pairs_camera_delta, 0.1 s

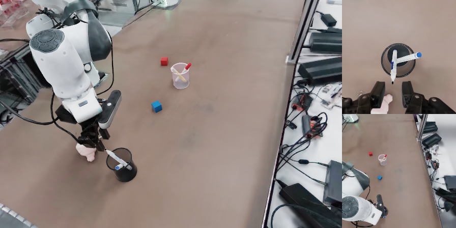R -219 89 725, 10 67 73, -17 74 -66, 28. Camera 751, -11 -66 -74

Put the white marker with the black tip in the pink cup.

position x=+7 y=+5 z=-3 rotation rx=+0.4 ry=+0.9 rz=-1.0 grip=-1
